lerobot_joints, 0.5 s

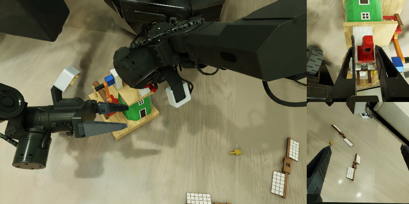R joints 35 109 -95 13 57 -132, 302 38 249, -28 96 2, 78 21 59, 94. L joints -60 97 -46 -16 37 -80, 164 58 206, -19 -24 -95, 76 -65 1, 24. Camera 516 163 642, -56 -14 -82, -25 97 0
{"right_j1.pos": 35.0, "right_j2.pos": 108.6, "right_j3.pos": -94.6, "right_j4.pos": 13.3, "right_j5.pos": 57.2, "right_j6.pos": -132.3, "right_grip.pos": 93, "left_j1.pos": -59.6, "left_j2.pos": 97.0, "left_j3.pos": -45.7, "left_j4.pos": -15.8, "left_j5.pos": 37.1, "left_j6.pos": -79.7, "left_grip.pos": 24}

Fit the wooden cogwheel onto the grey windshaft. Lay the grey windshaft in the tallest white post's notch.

{"right_j1.pos": 35.0, "right_j2.pos": 108.6, "right_j3.pos": -94.6, "right_j4.pos": 13.3, "right_j5.pos": 57.2, "right_j6.pos": -132.3, "right_grip.pos": 94, "left_j1.pos": -60.0, "left_j2.pos": 97.8, "left_j3.pos": -45.6, "left_j4.pos": -16.5, "left_j5.pos": 37.4, "left_j6.pos": -79.9, "left_grip.pos": 16}
